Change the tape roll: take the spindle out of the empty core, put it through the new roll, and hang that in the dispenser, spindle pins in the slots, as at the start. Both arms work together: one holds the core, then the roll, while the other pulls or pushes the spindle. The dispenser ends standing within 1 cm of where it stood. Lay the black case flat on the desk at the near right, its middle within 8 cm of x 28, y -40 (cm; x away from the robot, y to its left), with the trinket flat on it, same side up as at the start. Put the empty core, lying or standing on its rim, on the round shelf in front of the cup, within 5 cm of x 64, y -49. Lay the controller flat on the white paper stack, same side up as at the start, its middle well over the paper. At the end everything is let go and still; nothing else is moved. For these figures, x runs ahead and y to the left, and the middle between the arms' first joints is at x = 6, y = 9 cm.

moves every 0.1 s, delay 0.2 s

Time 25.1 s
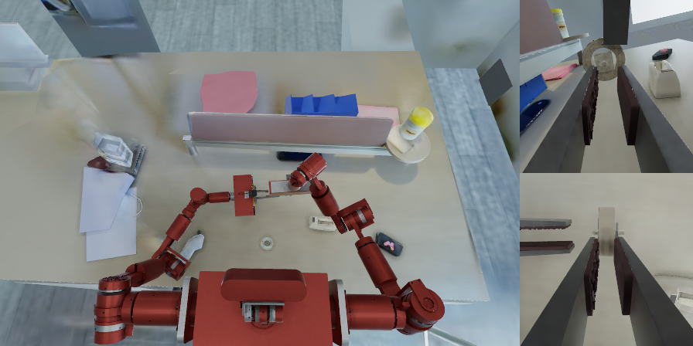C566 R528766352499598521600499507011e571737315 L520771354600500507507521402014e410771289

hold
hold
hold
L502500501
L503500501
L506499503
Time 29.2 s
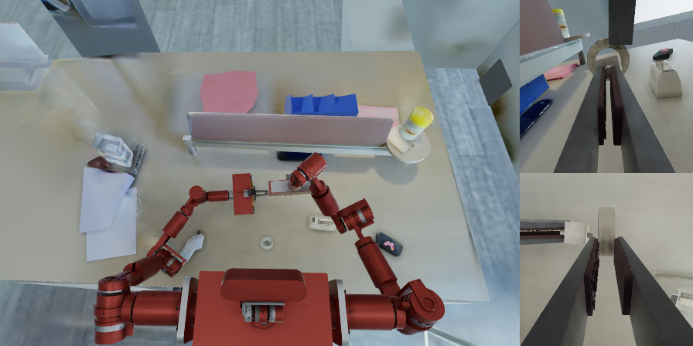C566 R527766352499598521600500507011e572738315 L518771355600500507507521402003e406769292

R539492518511504500500
R549489523514505500500
R554486525516506500500
R557488524514506500500
R557489521513504500500e539515493
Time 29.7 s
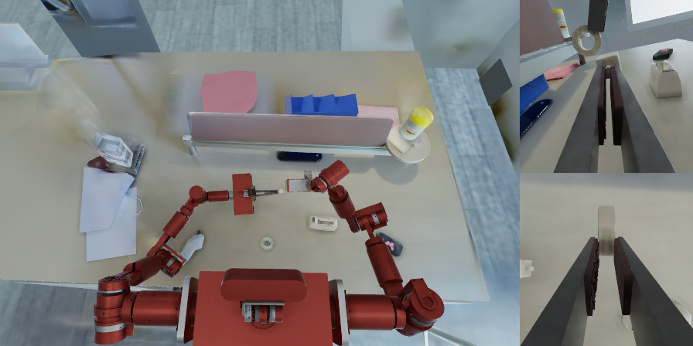C566 R546761360500592540600499501011e586742316 L518771355600500507507521402003e406769292

R559490519510504500500e538514490
R560492517507504500500
R560492515506502500500
R561493513504502500500
R563494512
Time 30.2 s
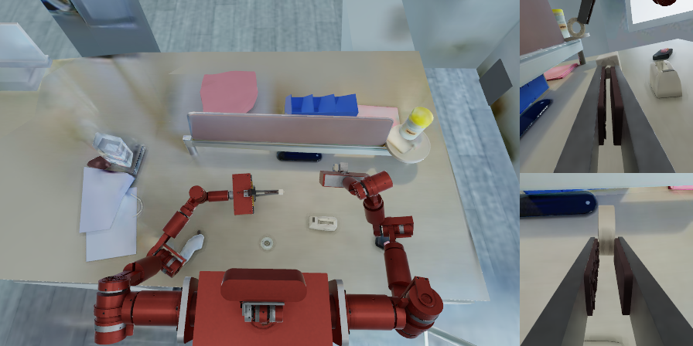C566 R578755371504582557600500494011e608747312 L518771355600500507507521402003e406769292

R563494512502502500500
R562494512e534501483
R562494511502501500500e531499483
R561493511503501500500
R561493511
